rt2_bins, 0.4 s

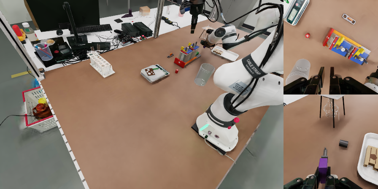R 503 -203 63, 42 -63 -65, -85 -52 -3, 15. L 466 219 313, -6 -24 -97, 58 -80 16, 16. Camera 4 1103 672, 47 -47 -75, -64 -76 8

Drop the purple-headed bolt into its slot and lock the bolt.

0 131 153 146 184 143 117 254 128 128 128 128 128 128 209
